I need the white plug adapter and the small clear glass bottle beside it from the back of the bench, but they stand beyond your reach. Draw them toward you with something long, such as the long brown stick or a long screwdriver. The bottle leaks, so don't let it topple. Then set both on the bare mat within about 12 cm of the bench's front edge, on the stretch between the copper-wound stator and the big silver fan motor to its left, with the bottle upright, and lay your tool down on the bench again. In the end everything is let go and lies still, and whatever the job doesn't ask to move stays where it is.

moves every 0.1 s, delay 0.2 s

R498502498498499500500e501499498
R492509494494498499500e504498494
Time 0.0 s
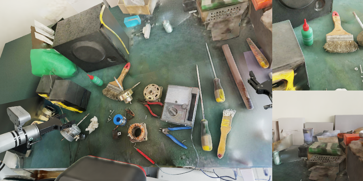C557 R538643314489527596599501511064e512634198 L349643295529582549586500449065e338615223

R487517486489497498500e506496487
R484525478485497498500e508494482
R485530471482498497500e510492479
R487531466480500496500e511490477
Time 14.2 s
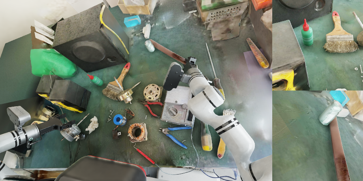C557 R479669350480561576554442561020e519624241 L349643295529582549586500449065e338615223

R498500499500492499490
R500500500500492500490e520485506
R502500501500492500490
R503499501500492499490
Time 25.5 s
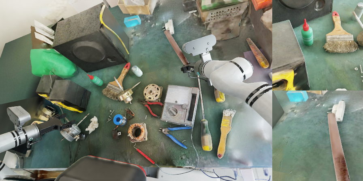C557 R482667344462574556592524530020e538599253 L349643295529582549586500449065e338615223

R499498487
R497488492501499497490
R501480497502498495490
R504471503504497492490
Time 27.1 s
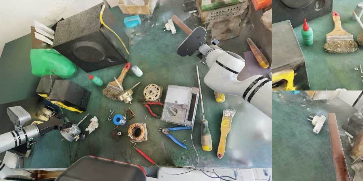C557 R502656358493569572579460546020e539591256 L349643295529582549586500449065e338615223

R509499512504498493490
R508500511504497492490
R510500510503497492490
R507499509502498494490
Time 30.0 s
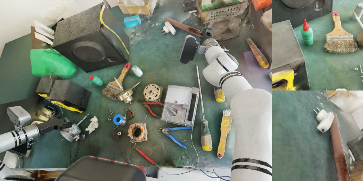C557 R501667380490556582544429554020e517596266 L349643295529582549586500449065e338615223

R501500498499495503490e503521489
R500501493498492505490e505524486
R497507486498489505490e506518488
R493507480498487505490
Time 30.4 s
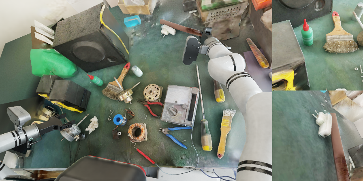C557 R500665379484555582538427557020e521599264 L349643295529582549586500449065e338615223

R493502481499488505490
R495500482499488502490
R497500482499489502490
R497499479499489501490
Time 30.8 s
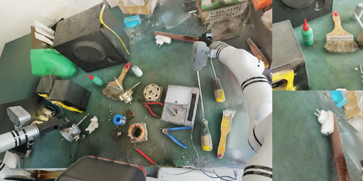C557 R498667372467556576528429565020e524603260 L349643295529582549586500449065e338615223

R498498477499489501490
R498495476500489499490
R499494477500491499490
R499495474499496499490
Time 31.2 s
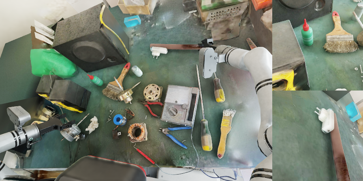C557 R496667364455557569517430569020e529603257 L349643295529582549586500449065e338615223

R499497473499501499490
R498498471500504498490
R500499472500507498490
R499497472501506497490e525483479
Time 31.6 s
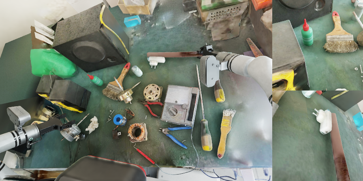C557 R494665354453558566515431571020e539603249 L349643295529582549586500449065e338615223

R500496476501505497490e518486484
R500497486502502497490
R497498484502502497490
R494497477500506499490
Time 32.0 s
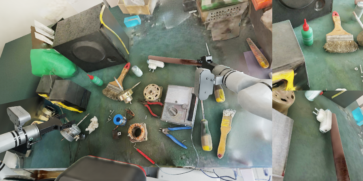C557 R493665343460559570521431570020e548599240 L349643295529582549586500449065e338615223

R491499473500505497490
R493503474499505498490
R499498491
R505492507
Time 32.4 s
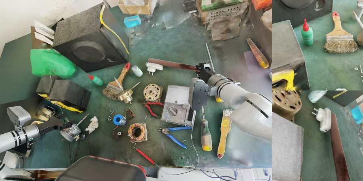C557 R491663335466559573524430567020e548606232 L349643295529582549586500449065e338615223

R509481514
R507476511
R505484506
R501494502
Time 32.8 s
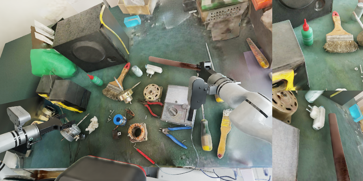C557 R492659337467560573525431568020e548606232 L349643295529582549586500449065e338615223

hold
hold
hold
hold
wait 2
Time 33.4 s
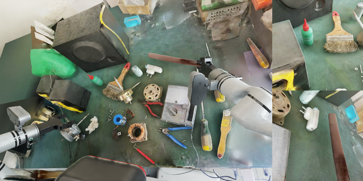C557 R493656338467560573525430567020e549604234 L349643295529582549586500449065e338615223

R497502502498502503490
R494504505496504506490
R490506510494507511490
R487507513492509513490
R485508513491510514490
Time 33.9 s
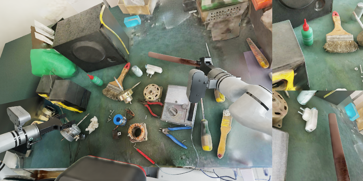C557 R492657339467561572532435569020e548604236 L349643295529582549586500449065e338615223

R483508513491509514490
R484509513491509514490
R484508513491510514490
R484508513491510514490
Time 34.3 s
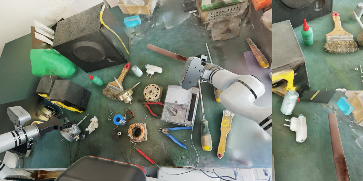C557 R487661344465564568552452571020e542607242 L349643295529582549586500449065e338615223

R484508512491509515490
R484508512491509515490
R484508513491510514490
R483509513491509514490
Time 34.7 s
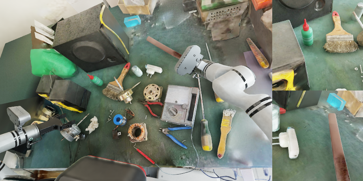C557 R482665349462566565569474567020e535608248 L349643295529582549586500449065e338615223

R484510511491508513490
R489506506495505508490
R492507503498502504490
R496510502498502503490
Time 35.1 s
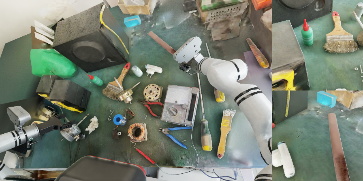C557 R477668354459568561580495560020e528608253 L349643295529582549586500449065e338615223

R497511502498502503490
R496505502
R497505501
R498506501
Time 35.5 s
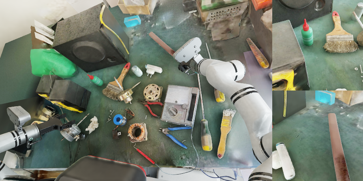C557 R476672354458568560581499558020e526609255 L349643295529582549586500449065e338615223

R499507500
R498507500
R498507500
R498504500
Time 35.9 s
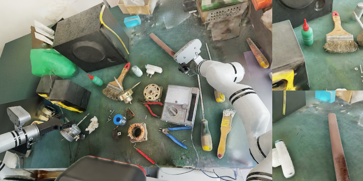C557 R476674355458568560581499558020e524610255 L349643295529582549586500449065e338615223

hold
hold
hold
R499500500500501501518
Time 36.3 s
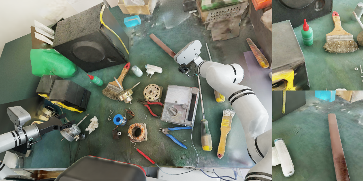C557 R475676355458568560581499558020e524611255 L349643295529582549586500449065e338615223

R499500500500501501518
R500501500500500500516
R501502499
hold
hold
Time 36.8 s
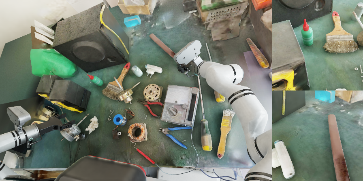C557 R475676355458567561582500557037e523611255 L349643295529582549586500449065e338615223

hold
R501494498500500500517
R502488497500500500517
R505480496500500499511
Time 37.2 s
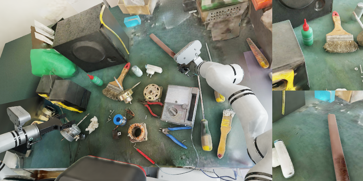C557 R475675355457567561582500557040e524611254 L349643295529582549586500449065e338615223

R507477495
R507478497
R507484497
R505492498
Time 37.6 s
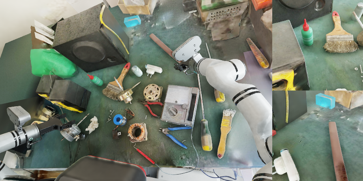C557 R475667353457567560582501557053e528609254 L349643295529582549586500449065e338615223

R504498499
R503501500
R502501500
R502501500
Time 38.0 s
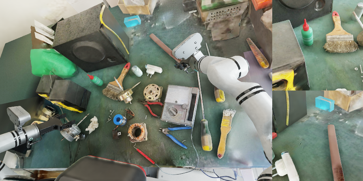C557 R476664352457567560582501557053e530607253 L349643295529582549586500449065e338615223

R502501500
R502501500
R502501500
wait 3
R494500498500497500500e500499501
R478500492501491501500e498498504
R459498486501485502500e495496506
R451496483501483503500e493495508
R454494484502484503500e493496508
